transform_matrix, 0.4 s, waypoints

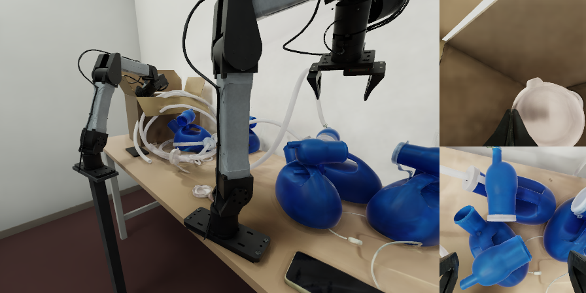R 270 -475 308, 46 0 -89, 1 -100 1, 98. L 380 544 231, -4 85 -52, 78 -30 -55, 2. Camera -312 -514 333, 78 54 -30, 57 -82 0
right matrix: 0.886 0.013 0.464 0.270 0.017 -1.000 -0.003 -0.475 0.464 0.011 -0.886 0.308; gripper: 0.098
left matrix: 0.622 0.782 -0.045 0.380 0.434 -0.297 0.850 0.544 0.651 -0.549 -0.524 0.231; gripper: 0.002

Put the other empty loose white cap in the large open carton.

right matrix: 0.886 0.014 0.464 0.270 0.017 -1.000 -0.003 -0.474 0.464 0.011 -0.886 0.308
left matrix: 0.593 0.805 -0.025 0.375 0.430 -0.290 0.855 0.538 0.681 -0.518 -0.518 0.240; gripper: 0.021
